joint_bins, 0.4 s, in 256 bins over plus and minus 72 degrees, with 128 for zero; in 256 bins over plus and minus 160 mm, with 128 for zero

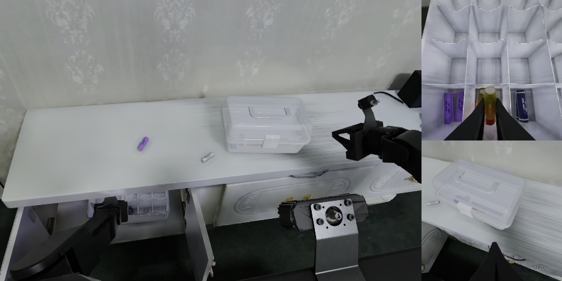R joints -86 81 93 -134 -87 -33 30, 506 -286 517, 77 27 -58, 34 -94 1, 0. L joints 36 -31 -73 50 72 15 -10, 637 303 69, 65 -3 -76, -6 -100 -1, 12. Torso joints 274. Base. Camera 81 193 1022, 64 -23 -73, -21 -97 12

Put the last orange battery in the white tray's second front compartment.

128 128 128 128 128 128 128 0 128 128 128 128 128 128 127 70 128 128 128 128
